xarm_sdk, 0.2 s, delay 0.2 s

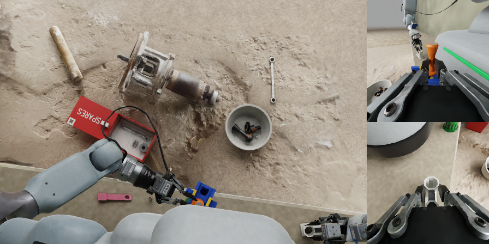R 96 -357 179, -15 55 -82, 96 27 0, 34. L 125 7 327, -32 -93 -18, -95 32 0, 14. Camera 100 44 1551, 21 3 -98, 14 -99 0
right.set_servo_cartesian([96.0, -356.9, 179.4, 179.8, -34.9, 105.5])
right.set_gripper_position(285)
left.set_servo_cartesian([125.1, 7.4, 327.0, -178.4, -79.8, -110.3])
left.set_gripper_position(115)

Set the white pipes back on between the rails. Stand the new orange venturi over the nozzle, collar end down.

right.set_servo_cartesian([96.0, -356.7, 179.4, 179.7, -34.9, 105.4])
right.set_gripper_position(0)
left.set_servo_cartesian([124.7, 7.9, 321.2, -179.3, -79.7, -109.4])
left.set_gripper_position(0)
